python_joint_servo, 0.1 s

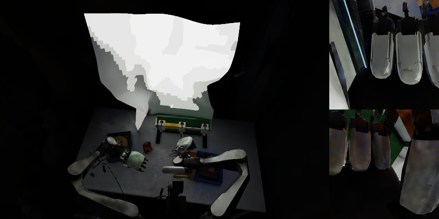R joints -22 -85 43 -79 -90 16, 374 -115 106, 1 13 -99, -98 17 1, 18, tips 44 94 68, 47 50 74, 26 76 7, 41 75 -7, 54 72 -21. L joints 36 -49 73 103 -79 17, 299 210 98, -48 20 -85, -32 -95 -5, 32, tips 46 -99 67, 45 -41 71, 25 -71 7, 30 -78 -17, 50 -69 -22. Camera -93 22 1288, 56 0 -83, -2 -100 -2
right.servo_j([-0.375, -1.476, 0.758, -1.371, -1.569, 0.279])
right.gripper.move(0.018)
right.move_thumb(0.044, 0.094, 0.068)
right.move_index(0.047, 0.050, 0.074)
right.move_middle(0.026, 0.076, 0.007)
right.move_ring(0.041, 0.075, -0.007)
right.move_little(0.054, 0.072, -0.021)
left.servo_j([0.629, -0.853, 1.271, 1.792, -1.378, 0.293])
left.gripper.move(0.032)
left.move_thumb(0.046, -0.099, 0.067)
left.move_index(0.045, -0.041, 0.071)
left.move_middle(0.025, -0.071, 0.007)
left.move_ring(0.030, -0.078, -0.017)
left.move_little(0.050, -0.069, -0.022)

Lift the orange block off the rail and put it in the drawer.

right.servo_j([-0.396, -1.488, 0.776, -1.388, -1.568, 0.299])
right.gripper.move(0.000)
right.move_thumb(0.044, 0.095, 0.068)
right.move_index(0.047, 0.049, 0.074)
left.gripper.move(0.037)
left.move_thumb(0.046, -0.098, 0.067)
left.move_index(0.045, -0.042, 0.071)
left.move_ring(0.030, -0.078, -0.018)
